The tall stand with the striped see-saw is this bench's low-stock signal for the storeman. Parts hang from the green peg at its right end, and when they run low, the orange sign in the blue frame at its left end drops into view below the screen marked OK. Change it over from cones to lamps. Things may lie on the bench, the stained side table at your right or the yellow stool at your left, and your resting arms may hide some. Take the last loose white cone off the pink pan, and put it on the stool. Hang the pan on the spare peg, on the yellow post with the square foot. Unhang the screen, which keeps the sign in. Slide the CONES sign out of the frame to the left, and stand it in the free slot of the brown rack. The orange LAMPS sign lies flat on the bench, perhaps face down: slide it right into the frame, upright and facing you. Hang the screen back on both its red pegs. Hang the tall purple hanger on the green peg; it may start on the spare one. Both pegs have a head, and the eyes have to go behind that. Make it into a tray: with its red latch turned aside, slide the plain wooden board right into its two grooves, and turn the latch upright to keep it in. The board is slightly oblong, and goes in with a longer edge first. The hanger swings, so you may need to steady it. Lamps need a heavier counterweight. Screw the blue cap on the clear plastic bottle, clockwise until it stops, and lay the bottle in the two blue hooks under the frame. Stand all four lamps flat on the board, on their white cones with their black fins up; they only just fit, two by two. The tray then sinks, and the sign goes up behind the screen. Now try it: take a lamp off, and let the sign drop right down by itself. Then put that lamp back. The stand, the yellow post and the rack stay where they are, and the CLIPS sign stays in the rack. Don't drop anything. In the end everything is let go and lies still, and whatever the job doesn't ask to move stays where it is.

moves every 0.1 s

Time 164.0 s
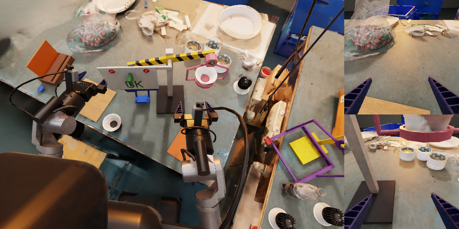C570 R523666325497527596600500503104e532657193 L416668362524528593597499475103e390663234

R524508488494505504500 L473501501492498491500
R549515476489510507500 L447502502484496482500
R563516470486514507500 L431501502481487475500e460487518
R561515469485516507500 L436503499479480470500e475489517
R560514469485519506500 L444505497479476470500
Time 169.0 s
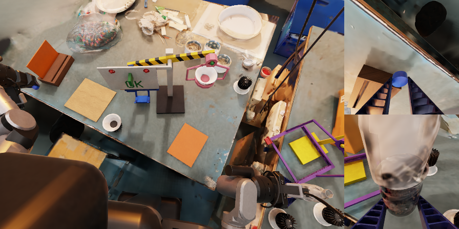C570 R618683239594534497498498400050e536649180 L334685354492596525404499474029e379628282

R464499542491477499490 L458466525516489513490
R455500553489471499490 L457455535522489516490
R455499553489471499490 L466455539525491516490
R454498551490471499490 L489463544528498514490
R453498551490471498490 L505470545529504512490
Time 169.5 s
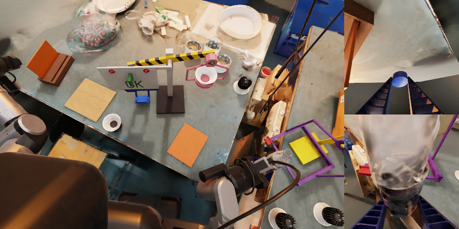C570 R596682264586536536545479413050e540645177 L321664375465571561409490460029e383635279

R453499549490471498490 L520477535528510509490
R452498550491470498490 L524478524527514507490
R450498550491470497490e517495510 L531480507525518503490
R449498549491470497490e518497515 L537480496522521501490
R449498547492471498490 L545482482516524498490
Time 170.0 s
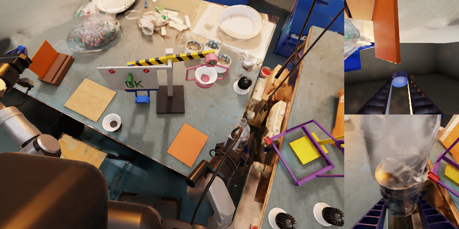C570 R571682289559542569580464453050e550642182 L339652382489533594401498489029e387649267

R449496546492471497490 L554484473511526496490
R446497545491470497490 L556484466505525495490
R445496544491469497490 L555484463500524494490e485509476
R443495539491469497490 L554480463496521494490e483505481
R441494535490469497490 L554481463493520495490
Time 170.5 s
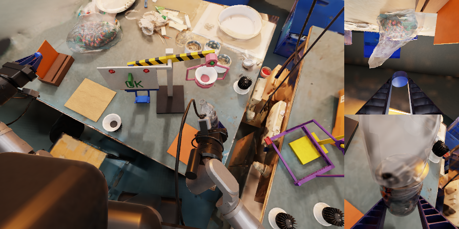C570 R543682309519555581589456509050e564636200 L369644365534529589406510532029e381654255

R438490528490469497490 L556477464491518496490
R439484524490470496490e514484553 L554477464490516496490
R437479516490471496490e509483553 L556475464489515497490
R438474511491471497490 L556475465488513497490e484492503
R439471503492472496490 L556475464488512497490e482490504
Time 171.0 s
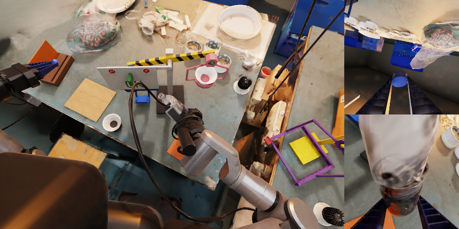C570 R510675316481571568567459562050e569626227 L398632346559542569419528552029e376652257

R442468500493473495490 L555481462487511498490
R440467496493473496490 L555479461487510499490
R442465495493474496490 L555477460488509499490e488484516
R444463496493475496490 L552478458488508499490e484481515
R445460499493476497490 L550482455487508500490
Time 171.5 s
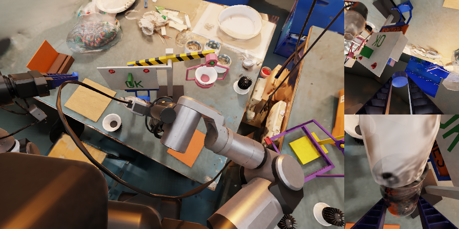C570 R481659312460582541527468591050e561618253 L426622325570554546429546554029e371644264

R463471501496485498490 L548482451487507501490
R481483503499493499490 L545483449487507501490e492471524
R494495500 L529489465492505501490e486476513
R497497501 L515495483496503501490
L506499493
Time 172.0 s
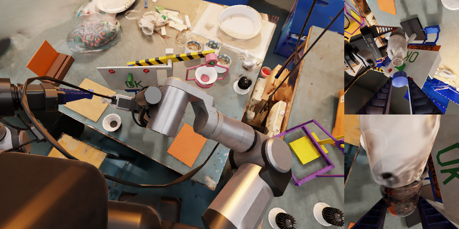C570 R473652312457584534517470594050e555614263 L442617308573561530433554551029e369635272

L502499498e494495500
Le493496498
hold
hold
hold
L502502499
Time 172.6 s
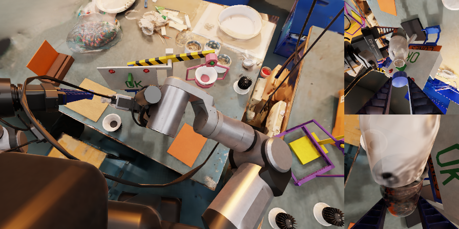C570 R473652312457584534517470594050e554614263 L442617307573561530433554551029e367634271

L503505499
L504505499e484495491
L505505499501500501490e478491490
L504507499
L504506499
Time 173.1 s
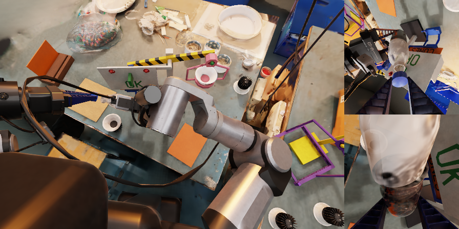C570 R473652312457584534517470594050e554614263 L444619307573562531433553551029e362632269

L504505499e486494492
L505505500e483492491
L504507500
L504505500
L500500500
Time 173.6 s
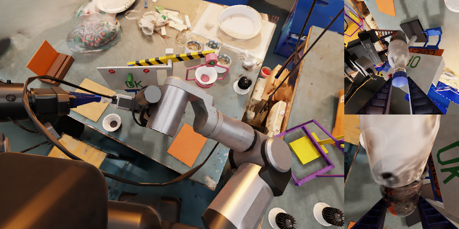C570 R474653312458584534517470594050e554614263 L446621307572562531433553551029e359631267

R498499500 L500500500
R498499500
R498499500 L500500500
R498499500 L499499500
L498499499
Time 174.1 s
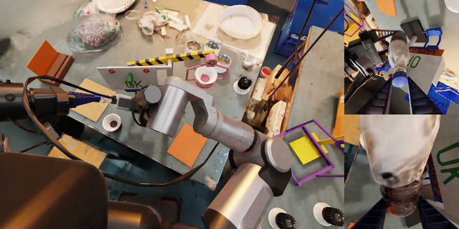C570 R473653312457584534517470594050e554614263 L445621307573562531433554551029e358631267

hold
hold
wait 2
L502502500
L504504500
L505505500
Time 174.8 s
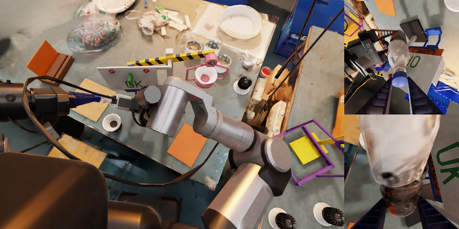C570 R474653313458584534517470594050e554614263 L446621308572562531433553551029e358631267

L500500500
R497498499 L500500500
R497498499 L500500500
R498499499 L499500500
R498499499 L499499500
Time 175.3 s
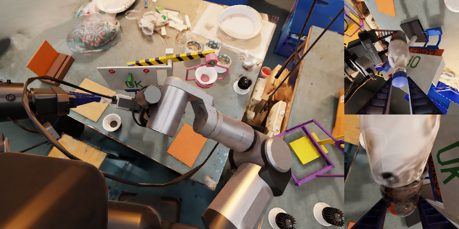C570 R473653313458584534517470594050e554614263 L446621307573562531433553552029e358631267

R498499499 L498499500
L498498500
hold
hold
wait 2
L488491499500499500490
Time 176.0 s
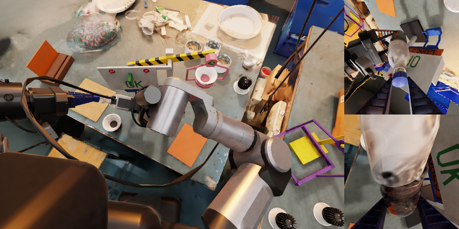C570 R473652312457584534516470594050e554614263 L444620307572562530433553551029e357630266

L477482499500498501490
R502501501 L466503512498495506490e476483486
R502501501 L460527523496493510490e474487479
R502501501 L456542526493492511490
L457543525493492511490
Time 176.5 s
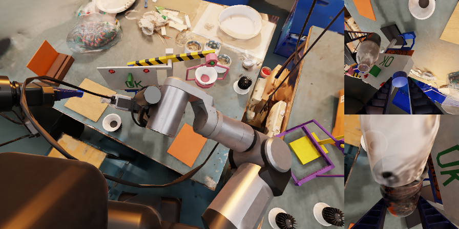C570 R473652312457584534517470594050e554614263 L426629315560573533421546542029e349625260

L456543524493492511490e485492483
L456542523494493511490e484488484
L453543521494493511490
L453542519494493511490
L452541518494493511490
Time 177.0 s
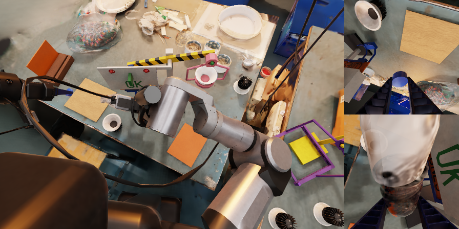C570 R473652312457584534517470594050e554614263 L402650327539586531409532527029e344621254

L452541518494493511490
L452542517494493511490e496493499
L453541517495494510490e498494500
L451541516496494510490
L452541515496493510490
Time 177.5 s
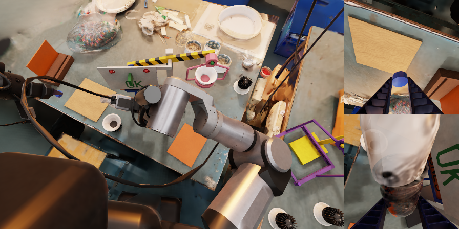C570 R473652312457584534517470594050e554614263 L377671336518595527402515514029e343620254

L452541514496493510490
L453541514497494510490
L454542513498494510490
L455544511498495509490
L474529505498497505490
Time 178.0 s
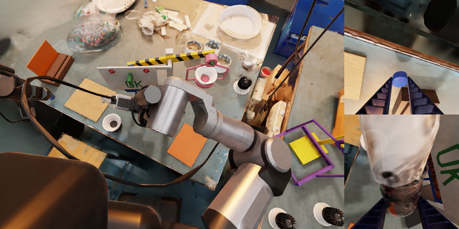C570 R473652312457584534517470594050e554614263 L354692342499597524400498505029e346623257

L493513501
L501505502e504507500
L501506501
L501504500500500500516
L500501500500500500516
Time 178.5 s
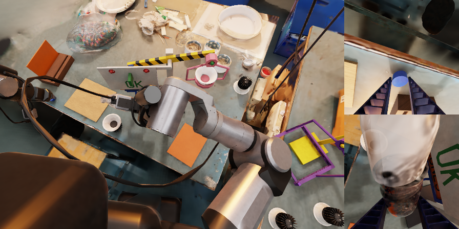C570 R473652312457584534517470594050e554614263 L353694342498597523400497504037e348626257

L500501500500500500512
hold
hold
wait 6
L500499501512501499500
L500498502524501498500
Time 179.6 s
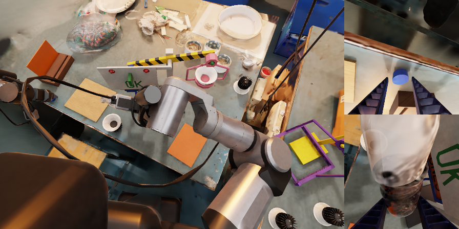C570 R473652312457584534517470594050e554614263 L353694343499594535400498504044e346628251

L499498498527501498505
L502497499527502498505
L502497499527501498500
L501497499526501497500
L500499499526501497500
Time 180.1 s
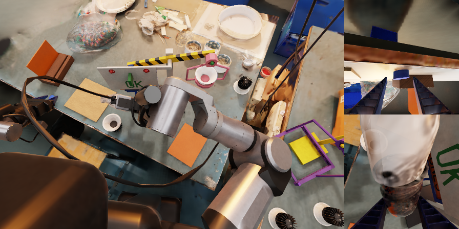C570 R473652312457584534517470594050e554614263 L354692345504565576400499506048e346637225

L498500499527501498500e520521467
L498503498526500498500e510509481
L496504498526499497500
L499505498526501498500
L499506498526501498500
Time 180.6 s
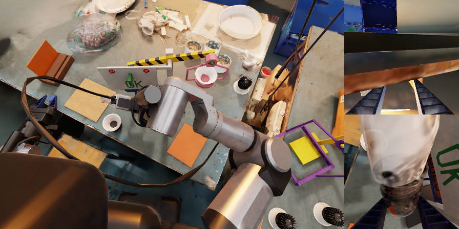C570 R473652312457584534517470594050e554614263 L353691345507519598400500507048e350641220

L500507499515501500500e505507525
L500510500e500501514
L500502502
hold
hold
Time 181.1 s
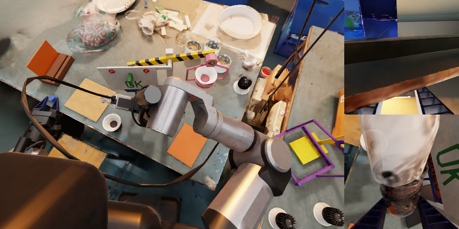C570 R473652312457584534517470594050e554614263 L353694344507512599400499507048e351643226

hold
hold
L500499501500500499468
L500499501500500499468
L500500501500500500480
L500500500500500500489
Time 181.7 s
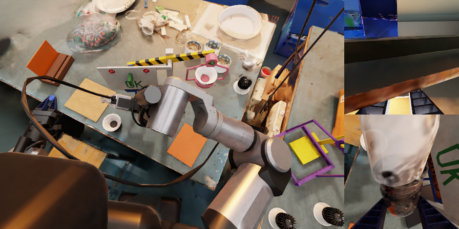C570 R473652312457584534517470594050e554614263 L353693345507511599400500507029e351643225

L500500500500500500489
L499500500500500500489
L499500500
L500500500
L500483500500501507490
L500466500501502513490
L500465500503504530490
L501477499504505546490
L499487499504505550490
